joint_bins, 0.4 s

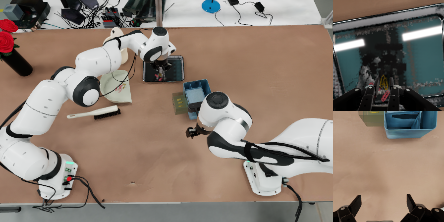R joints 39 -32 33 -161 24 131 42, 113 -196 186, 0 -1 -100, 19 -98 1, 88. L joints -37 67 -15 -54 17 118 -40, 586 -6 28, 2 1 -100, -17 -99 -2, 24. Camera -192 -29 1141, 41 -1 -91, -2 -100 0

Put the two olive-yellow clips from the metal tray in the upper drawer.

128 128 128 128 128 128 128 255 127 128 131 128 125 128 130 71
